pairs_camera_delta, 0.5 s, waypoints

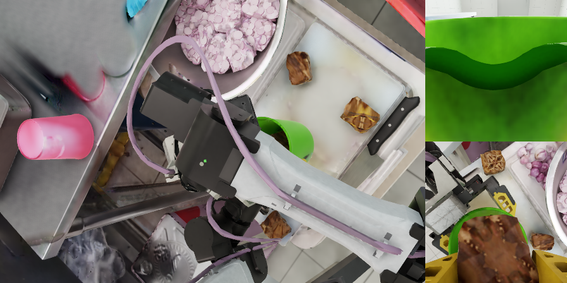R 40 3 793, 11 9 99, -29 -95 12, 54. L 109 12 899, 47 -82 -32, 71 57 -42, 88. Camera 960, -53 5 -85

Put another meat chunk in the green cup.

R: position x=+22 y=+2 z=+33 rotation rx=-1.4 ry=+0.7 rz=-0.7 grip=-40 | L: position x=+0 y=+0 z=+0 rotation rx=+0.3 ry=+0.0 rz=+0.4 grip=-41
